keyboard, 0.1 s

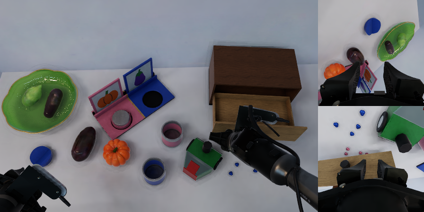R 191 739 308, 11 90 42, -97 -1 26, 22. L -320 661 185, -12 76 63, -69 -53 50, 38. Camera 855, -2 87 49, 100 2 0

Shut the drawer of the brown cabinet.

R> d4 f2 w10 q2 x2 L> x1
